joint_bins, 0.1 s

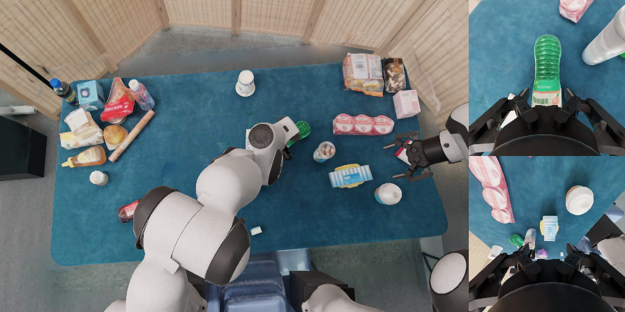R joints -29 13 -3 -118 28 103 -13, 457 -409 189, -10 59 -80, -98 -21 -3, 85. L joints -19 36 -13 -119 -19 174 0, 557 -93 25, 22 -31 -93, -81 -58 0, 80. Camera 239 75 1100, 24 0 -97, 2 -100 0

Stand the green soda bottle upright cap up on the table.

128 128 128 128 128 128 128 254 128 128 128 128 128 128 128 239
